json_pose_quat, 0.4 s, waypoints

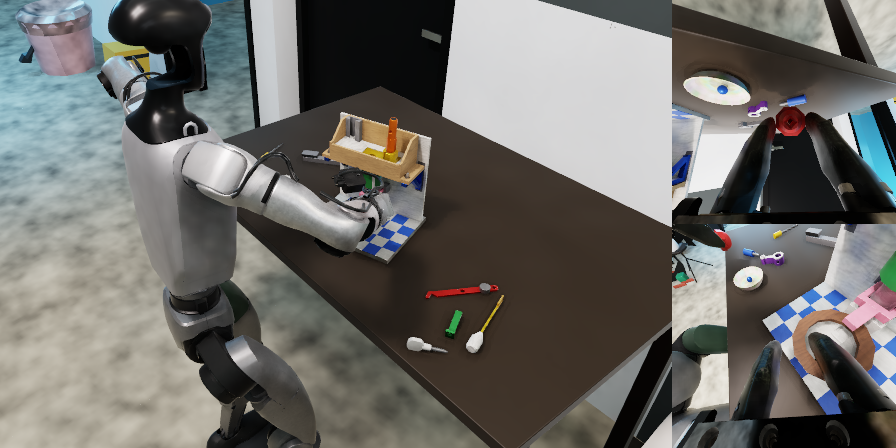R 288 -37 59, 10 77 -64, 99 -12 1, 30. L 180 244 66, 62 28 -73, -40 92 1, 32. Camera -293 -829 783, 47 65 -60, 81 -58 0
{"right": {"position": [0.288, -0.037, 0.059], "rotation": [0.279, -0.676, -0.601, -0.323], "gripper": 0.030}, "left": {"position": [0.180, 0.244, 0.066], "rotation": [0.358, -0.186, 0.911, 0.080], "gripper": 0.032}}

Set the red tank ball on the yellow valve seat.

{"right": {"position": [0.289, -0.062, 0.079], "rotation": [0.273, -0.677, -0.597, -0.331]}, "left": {"position": [0.201, 0.291, 0.126], "rotation": [0.370, -0.402, 0.819, 0.175], "gripper": 0.000}}
